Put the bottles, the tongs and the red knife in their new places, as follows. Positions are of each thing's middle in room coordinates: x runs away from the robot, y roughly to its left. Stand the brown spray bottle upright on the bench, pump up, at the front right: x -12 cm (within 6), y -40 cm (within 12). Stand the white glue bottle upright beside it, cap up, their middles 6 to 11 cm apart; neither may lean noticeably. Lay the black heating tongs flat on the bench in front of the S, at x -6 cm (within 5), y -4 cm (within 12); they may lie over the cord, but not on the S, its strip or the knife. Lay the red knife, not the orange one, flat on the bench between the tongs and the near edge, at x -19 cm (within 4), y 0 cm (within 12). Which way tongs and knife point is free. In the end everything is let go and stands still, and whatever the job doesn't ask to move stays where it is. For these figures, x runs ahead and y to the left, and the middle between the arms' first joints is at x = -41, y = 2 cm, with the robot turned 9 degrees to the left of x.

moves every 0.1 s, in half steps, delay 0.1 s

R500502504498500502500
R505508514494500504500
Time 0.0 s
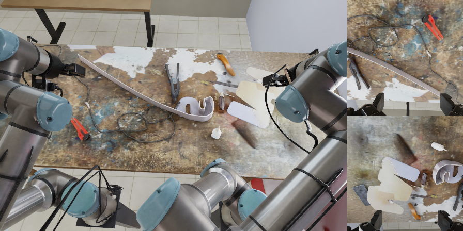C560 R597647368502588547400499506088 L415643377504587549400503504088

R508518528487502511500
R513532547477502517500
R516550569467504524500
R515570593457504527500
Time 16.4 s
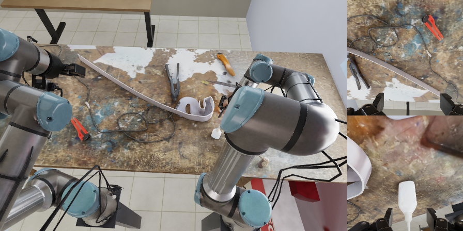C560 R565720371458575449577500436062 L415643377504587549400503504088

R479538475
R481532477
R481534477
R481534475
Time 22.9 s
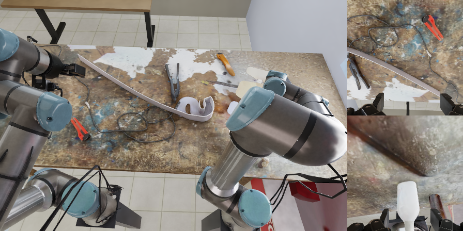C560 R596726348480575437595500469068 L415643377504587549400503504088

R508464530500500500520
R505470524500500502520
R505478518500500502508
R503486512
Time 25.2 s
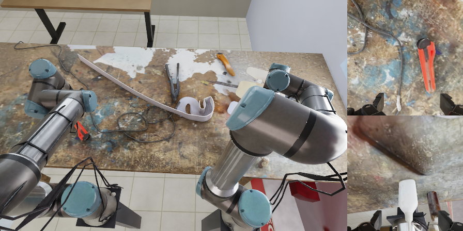C560 R597720352479575437595500469088 L390715384497599511416504446088

L448642429477462491500
L469590452486476495500
L482554469492486496500
L491530483496492498500
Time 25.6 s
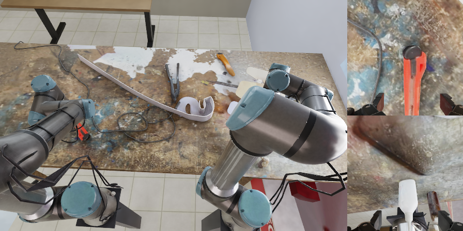C560 R597720352479575437595500469088 L383733376500600500426500433088

L495516490
L498508494
L498504496
hold
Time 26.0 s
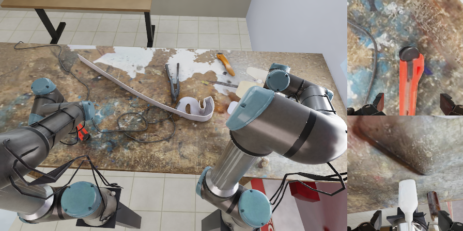C560 R597721352479575437595500469088 L383736374501600499428500431088

hold
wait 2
L500512502500500500482
L500524504500500500482
L500536504500500500482
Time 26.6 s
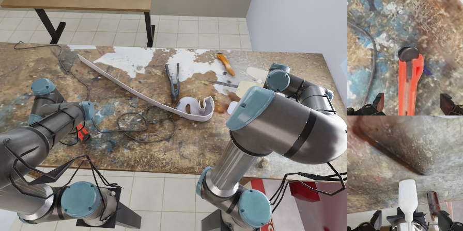C560 R597721352479575437595500469088 L382737374501600499428500431088

L502538504
L502538504
L502536502
L502528502500500500460
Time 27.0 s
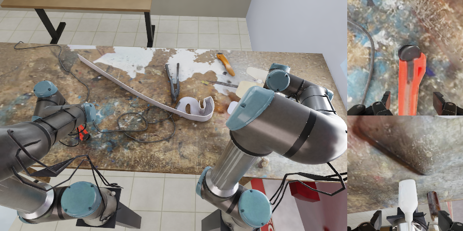C560 R597721352479575437595500469088 L382741374501600499428500431070

L502522502500500500460
L502514502500500500460
L502508502
L502504502500502500460
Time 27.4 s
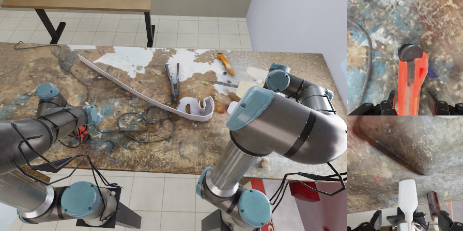C560 R597721352479575437595500469088 L382744375501600499428500430048

L502502500500502500460
L502488500500502500460
L502476500500502500460
L502476500
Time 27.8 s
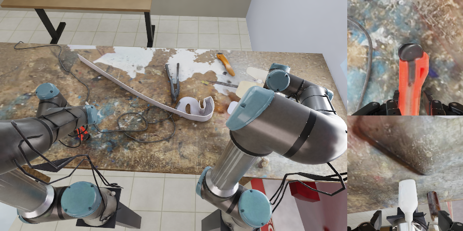C560 R597721352479575437595500469088 L382744375501600499428500431041

L502466502500486500490
L502464504500472500490
L504460504500460500490
L504458504500452500490
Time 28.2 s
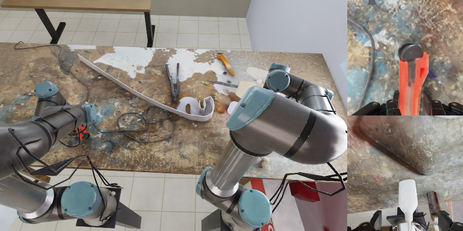C560 R597721352479575437595500469088 L383741374501600498431499427041

L504456504500448500490
L504456504500446500490
L504464504500458500490
L502474504502472500490
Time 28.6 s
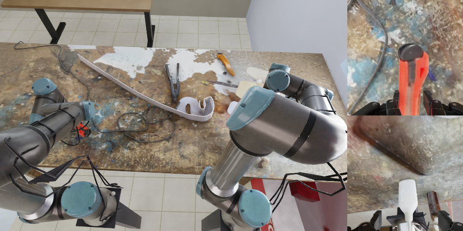C560 R597721352479575437595500469088 L383736374501600498448499415041

L502484504502484500490
L500490504502492500490
L500492502
L500494502
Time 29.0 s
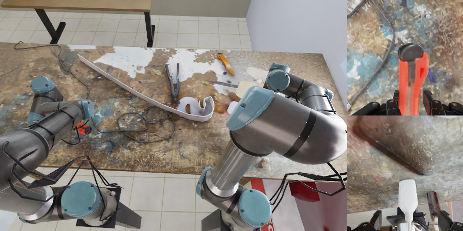C560 R597721352479575437595500469088 L383734374501600499456499410041

L500494502
L500496502
L500496502
L500496502
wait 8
L506502502
L520502507
L545502513
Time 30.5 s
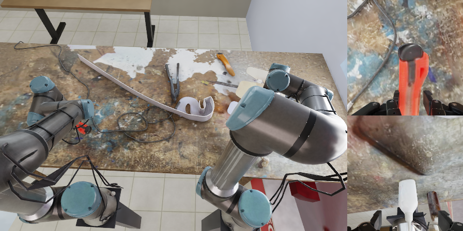C560 R597721352479575437595500469088 L383733375501600499456500410041

L575502522500496500490
L610502528
L642502528500494502490
L672502526500492502490
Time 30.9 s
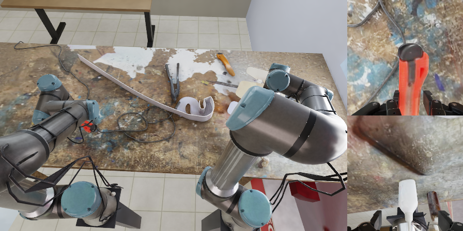C560 R597721352479575437595500469088 L391733377501600499457500410041

L698502520500492502490
L719504507500490502490
L738504492500490500490
L749504473500488500490
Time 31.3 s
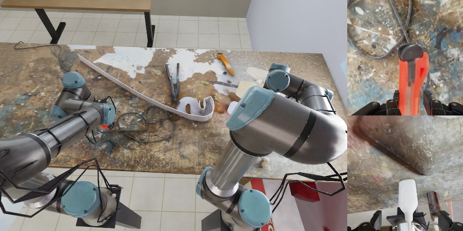C560 R597721352479575437595500469088 L414734381501600500460500408041

L756504453500488500490
L696504456500490500490
L693504439500492500490
L692504423500492500490
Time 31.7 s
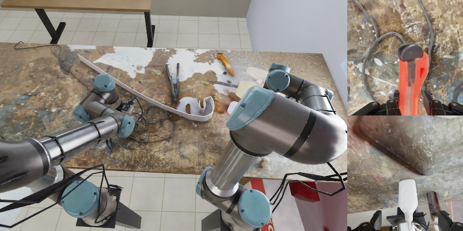C560 R597721352479575437595500469088 L443734377501600500465500406041

L701504402500490500490
L703506382500490500490
L697506368500488500490
L680506359500490500490
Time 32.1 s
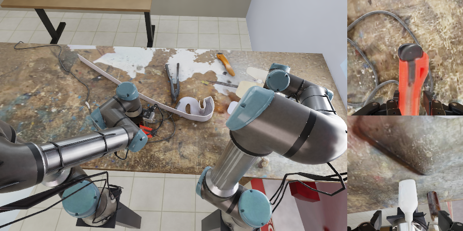C560 R597721352479575437595500469088 L466734367501600500468500405041

L660506356500490500490
L638504360500490500490
L615504369500492500490
L591504384500492500490
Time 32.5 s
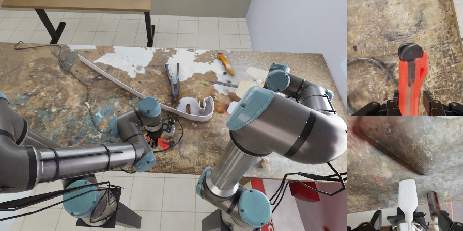C560 R597721352479575437595500469088 L487735350501600500472500404041

L569504406
L546504431
L527502454
L514502473
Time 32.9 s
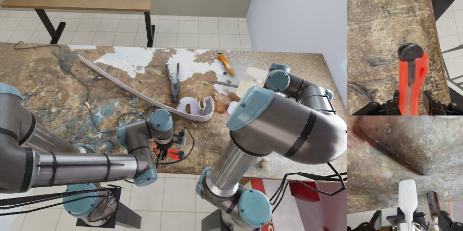C560 R597721352479575437595500469088 L496735338501600500475500403041

L505502486
L502502494
hold
hold
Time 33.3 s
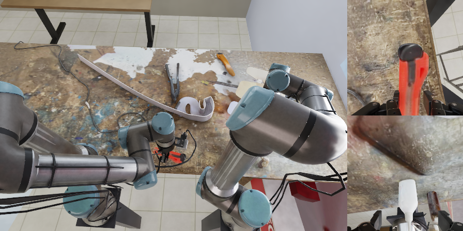C560 R597721352479575437595500469088 L498735336501600500475500403041

hold
L498514500
L498526500
L498538500
L498544500
L498542500
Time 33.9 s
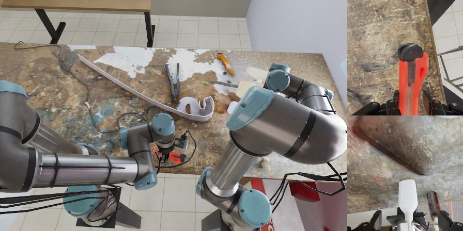C560 R597721352479575437595500469088 L498737336501600500475500403041

L498540500
L498530500
L498524500
L498514500500500500527
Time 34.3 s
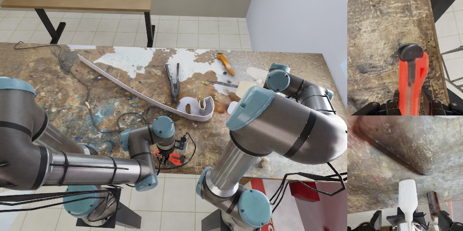C560 R597721352479575437595500469088 L498742336501600500475500403041

L498508500500500500527
L498504500500500500527
L498500500498500500527
L498488500498500500521
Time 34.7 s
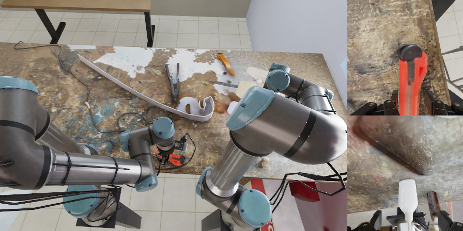C560 R597721352479575437595500469088 L498743336502600500475500403055

L498476500498500500505
L500464500
L502454500
L502450500
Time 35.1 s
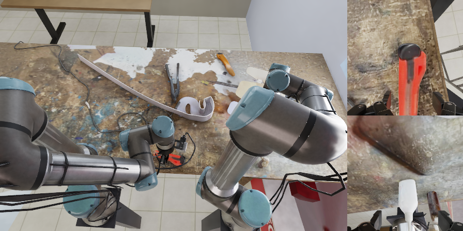C560 R597721352479575437595500469088 L497741336501600499475500403068

L500450500
L500448500
L500458500
L500470500
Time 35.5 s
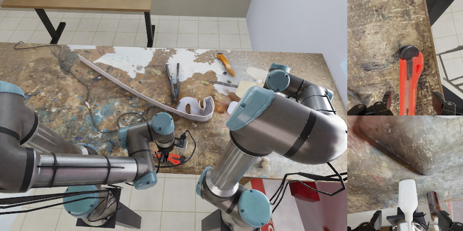C560 R597721352479575437595500469088 L497735336501600499475499403068

L500482502
L502490502
L502494502
L502496500
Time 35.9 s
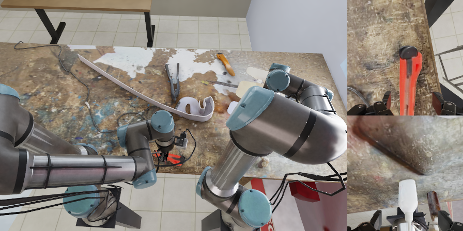C560 R597721352479575437595500469088 L497732336501600499475499403068

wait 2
L504496506500496500500
L515490519500486500500
L533484542500470500500
L550476571500452502500
L568470604500432502500
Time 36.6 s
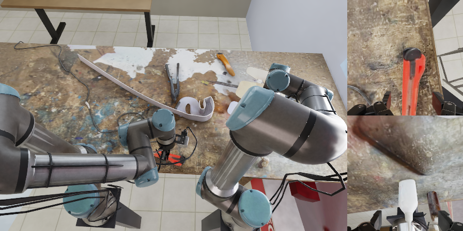C560 R597721352479575437595500469088 L499731338502600499480499402068

L580468640500414502500
L586468675500396502500
L586472707498384502500
L578480738498372502500
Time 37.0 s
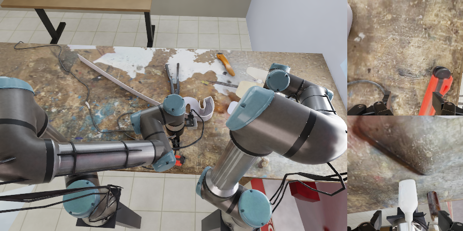C560 R597721352479575437595500469088 L508727353501600500513499401068

L564490763498366502500
L542498710498394502500
L525508721498392502500
L506518730498390502500
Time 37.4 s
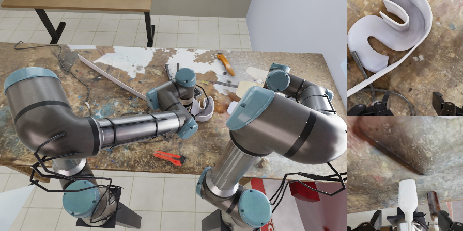C560 R597721352479575437595500469088 L517725381500600499560499420068

L489526751500384502500
L486524701500408502500
L470532704500406502500
L456538699500408502500
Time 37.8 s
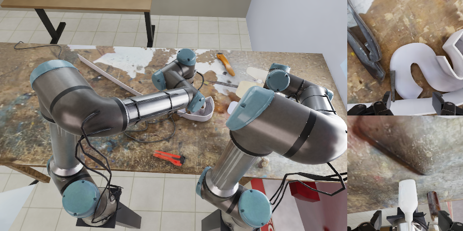C560 R597721352479575437595500469088 L517727407500600499589499454068

L444542700500408502500
L437544688498414500500
L439540660498426500500
L449532619498444500500
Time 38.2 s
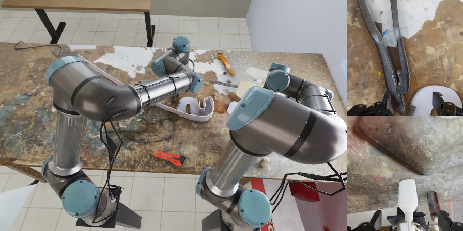C560 R597721352479575437595500469088 L512732430500600499599500489068

L465524578500464500500
L479516545500478500500
L489510523500490500500
L495506512
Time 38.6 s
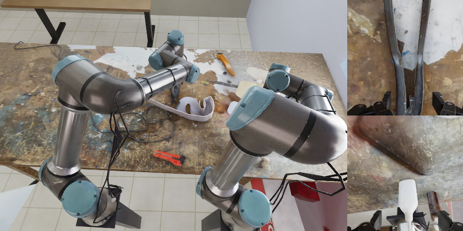C560 R597721352479575437595500469088 L507735441500600499600500507068

L496504506
L496502504
L498502502
hold
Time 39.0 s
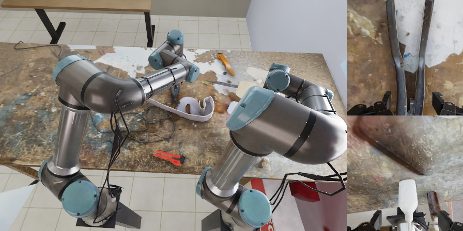C560 R597721352479575437595500469088 L507735442500600499600500508068

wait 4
L498514500500500500515
L498526498500500500515
L500536496500500500515
L500544494500500500515
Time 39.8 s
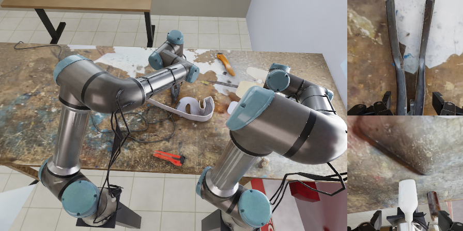C560 R597721352479575437595500469088 L507736443500600499600500508075

L500540494
L500538494
L500536496
L502530496500500500460
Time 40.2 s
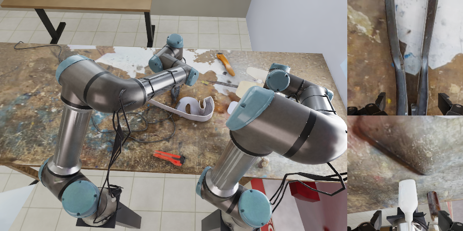C560 R597721352479575437595500469088 L506741442500600499600500509083

L502522496500500500460
L502516496500500500460
L502510496
L502506496500500500460
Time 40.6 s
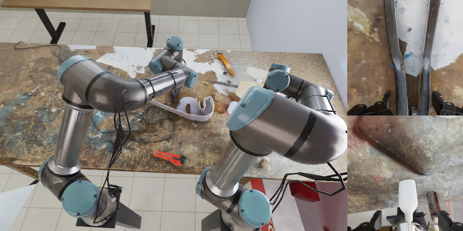C560 R597721352479575437595500469088 L506744442500600499600500509060

L502504496500500502460
L500504496498500502460
L500504496498500502460
L500490496498500502460
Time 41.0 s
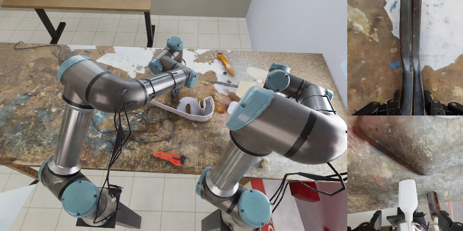C560 R597721352479575437595500469088 L506744442500600499600500509040

L500478496498500500460
L500478496500500500460
L502468498500514500490
L504458500502528500490
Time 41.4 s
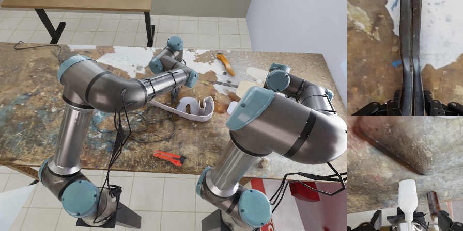C560 R597721352479575437595500469088 L506743442499600498600501509040

L504462500502530500490
L504458500502538500490
L504454500502544500490
L504462500500536498490
